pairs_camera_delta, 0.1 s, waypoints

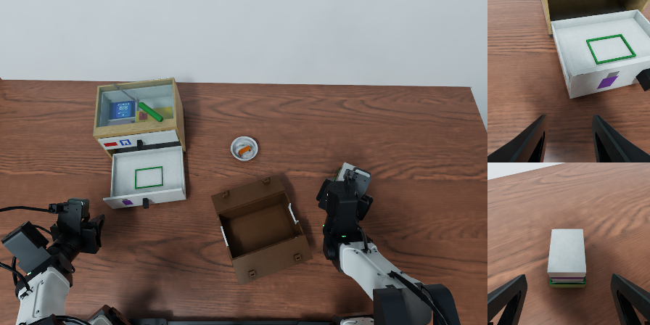R 267 64 845, 37 -44 82, 90 39 -20, 75. L -377 141 816, 12 -42 90, 99 9 -9, 39. Camera 879, -1 -46 -89

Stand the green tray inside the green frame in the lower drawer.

R: position x=+0 y=+5 z=+16 rotation rx=-1.3 ry=+0.5 rz=+1.0 grip=+1 | L: position x=-4 y=-9 z=-7 rotation rx=+1.3 ry=-0.1 rz=+1.5 grip=+1
